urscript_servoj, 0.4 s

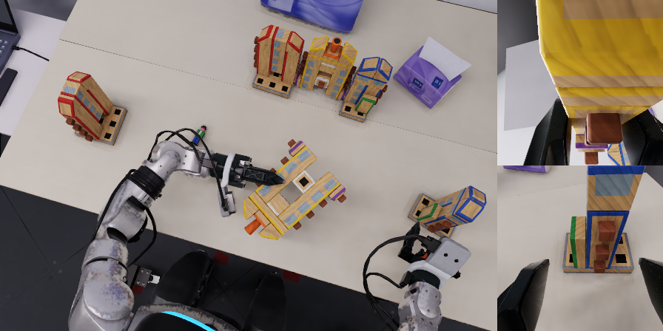R joints -10 -50 -7 -2 54 36 -7, 370 -320 90, 89 -9 -45, -11 -99 -1, 70. L joints -46 34 -25 34 83 -62 36, 325 3 155, 18 -98 5, 26 0 -96, 31. Camera 137 -22 857, 26 12 -96, 43 -90 0
servoj([-0.1755, -0.8650, -0.1284, -0.0263, 0.9381, 0.6343, -0.1225]) # right
rq_move(38) # right
servoj([-0.8012, 0.5848, -0.4296, 0.5890, 1.4529, -1.0851, 0.6304]) # left
rq_move(158) # left

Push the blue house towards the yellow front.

servoj([-0.2243, -0.8417, -0.0907, 0.0669, 0.8826, 0.5840, -0.0865]) # right
rq_move(34) # right
servoj([-0.7821, 0.5836, -0.4042, 0.5714, 1.4046, -1.0980, 0.5691]) # left
rq_move(255) # left
